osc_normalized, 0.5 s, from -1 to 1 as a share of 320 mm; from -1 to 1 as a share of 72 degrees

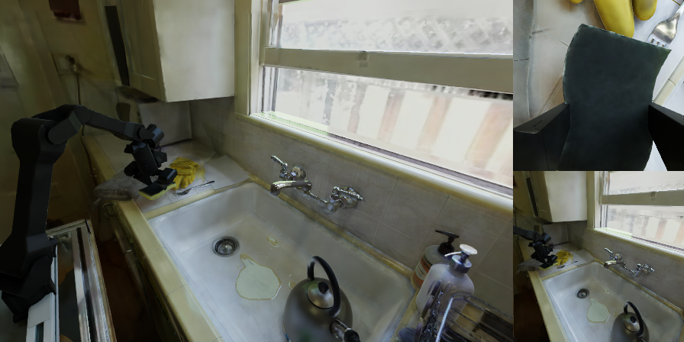R 361 258 238, 23 14 -96, 53 -85 0, 55. Camera 143 -533 704, 60 65 -46, 75 -66 5

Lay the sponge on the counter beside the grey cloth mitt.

[-0.016, 0.060, -0.111, 0.000, 0.002, 0.038, -0.04]
